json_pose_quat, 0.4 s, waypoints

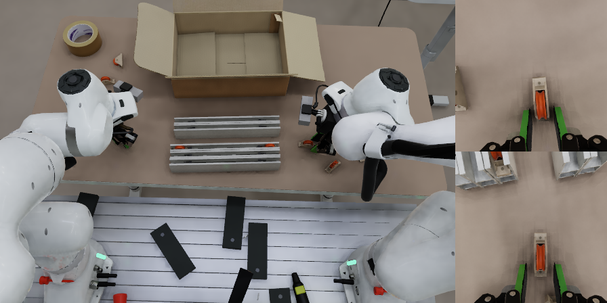R 320 -245 22, 3 28 -96, 99 -11 0, 33. L 309 308 19, 10 -4 -99, -37 -93 0, 28. Camera -196 -9 1026, 43 1 -90, 4 -100 0
{"right": {"position": [0.320, -0.245, 0.022], "rotation": [0.095, -0.739, -0.659, -0.106], "gripper": 0.033}, "left": {"position": [0.309, 0.308, 0.019], "rotation": [0.011, 0.980, -0.190, 0.053], "gripper": 0.028}}

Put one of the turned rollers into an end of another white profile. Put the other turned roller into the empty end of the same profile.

{"right": {"position": [0.320, -0.245, 0.015], "rotation": [0.095, -0.738, -0.659, -0.109], "gripper": 0.000}, "left": {"position": [0.308, 0.307, 0.018], "gripper": 0.000}}
